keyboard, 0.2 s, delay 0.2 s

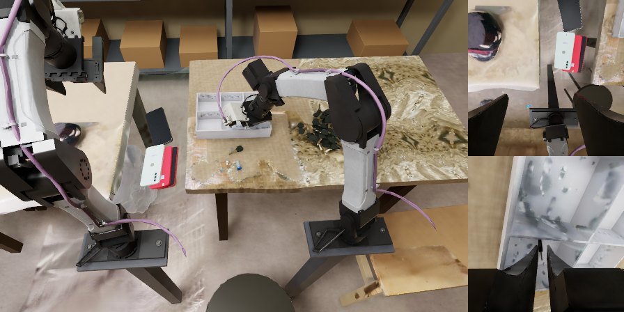R 78 750 633, -34 92 18, -36 -31 88, 11. L -340 473 498, -5 88 47, 100 1 8, 87. Camera 777, 1 83 55, 100 -1 0

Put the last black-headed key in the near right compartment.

R> x1
